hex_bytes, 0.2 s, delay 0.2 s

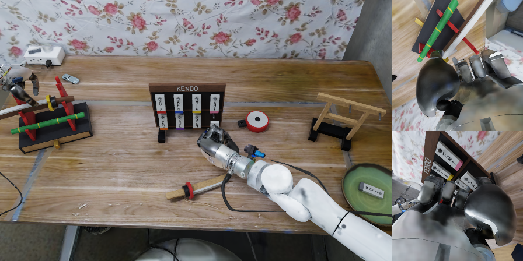R 59 770 538, 1 41 91, 100 2 -3, 24, tips 32 -142 244, 31 -176 244, 29 -143 144, 51 -138 138, 63 -148 117. L -502 705 614, -5 100 -2, -31 0 95, 33, tips -44 148 230, -43 192 230, -14 157 133, 6 160 130, 24 168 117. Camera 877, 0 82 57, 100 0 0

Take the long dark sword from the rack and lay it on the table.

7FE80F8037E97F37FAED8800800800800800800800800800800800800800800800800800800800800800A7F800800800800800800800800800800800800800800800
